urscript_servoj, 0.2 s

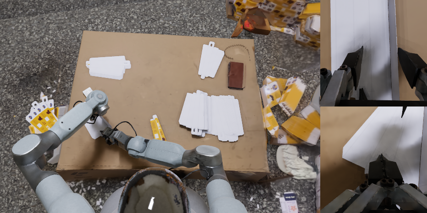R joints -17 89 -65 61 52 -8 10, 432 314 9, 38 74 -55, 89 -46 -1, 0. L joints 1 -46 54 -74 -144 13 -70, 510 340 26, 5 21 -98, 63 -76 -13, 46. Camera 70 0 1389, 35 0 -94, 3 -100 1
servoj([-0.2968, 1.5602, -1.1386, 1.0663, 0.9013, -0.1361, 0.1726]) # right
rq_move(255) # right
servoj([0.0106, -0.8017, 0.9482, -1.2838, -2.5049, 0.2184, -1.2296]) # left
rq_move(129) # left

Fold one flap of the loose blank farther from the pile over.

servoj([-0.3001, 1.5541, -1.1437, 1.0602, 0.9029, -0.1478, 0.1740]) # right
servoj([0.0247, -0.7573, 0.9516, -1.3177, -2.5006, 0.2212, -1.2116]) # left
rq_move(130) # left
